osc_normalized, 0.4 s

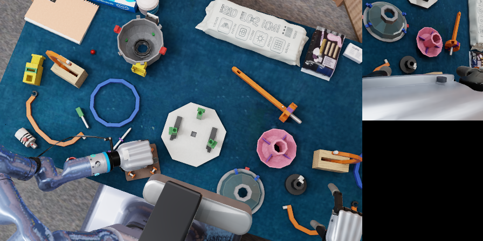R 308 -385 234, 39 51 -76, 89 2 46, 99, tips -22 47 137, -29 165 135, -29 84 76, -47 87 73, -63 88 64. L 256 130 30, -22 -14 -97, 51 -86 0, 31, tips 32 82 134, 38 132 132, 36 85 76, 53 87 71, 71 91 66. Camera 214 -22 1363, 16 6 -99, 35 -94 0

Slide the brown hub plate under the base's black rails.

[0.000, 0.000, 0.000, 0.000, 0.000, 0.000, -1.00, 0.000, 0.000, 0.000, 0.000, 0.000, 0.000, 0.000, 0.000, 0.000, 0.000, 0.000, 0.000, 0.000, 0.000, 0.000, 0.013, -0.030, 0.167, 0.008, -0.004, -0.038, 1.00, 0.000, 0.000, 0.000, 0.000, 0.000, 0.000, 0.000, 0.000, 0.000, 0.000, 0.000, 0.000, 0.000, 0.000, 0.000]
